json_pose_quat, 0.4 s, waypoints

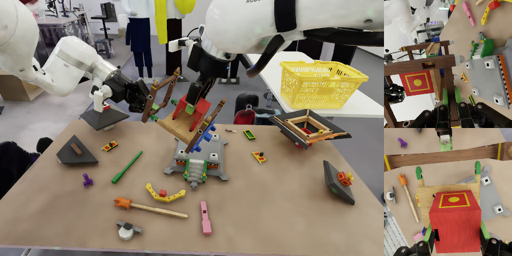R 441 16 281, 14 29 -95, 91 -42 0, 69. L 494 149 231, -39 -84 -38, 16 35 -92, 12. Camera -101 18 577, 82 1 -57, 3 -100 2
{"right": {"position": [0.441, 0.016, 0.281], "rotation": [0.088, -0.832, -0.530, -0.139], "gripper": 0.069}, "left": {"position": [0.494, 0.149, 0.231], "rotation": [0.120, -0.179, -0.811, 0.543], "gripper": 0.012}}

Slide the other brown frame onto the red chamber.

{"right": {"gripper": 0.029}, "left": {"position": [0.491, 0.142, 0.227], "rotation": [0.119, -0.179, -0.811, 0.544], "gripper": 0.000}}
